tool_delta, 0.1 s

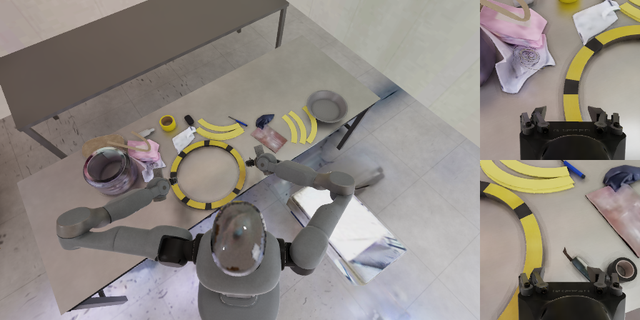R 75 1356 685, -16 87 47, 95 1 31, 71. L -407 1329 549, -12 86 49, 98 1 21, 71. Camera 1431, 0 89 45, 100 0 0

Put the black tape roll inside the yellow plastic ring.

R495535501501500496501 L491501488499499500501
